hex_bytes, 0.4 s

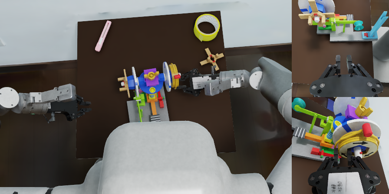R 113 1148 386, -95 31 3, -13 -48 86, 17. L -187 1099 293, 78 62 12, 15 0 -99, 13. Camera 1291, 0 96 28, 100 0 0

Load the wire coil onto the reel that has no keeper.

8098058178087FA7FEF37800800800800800800CF6
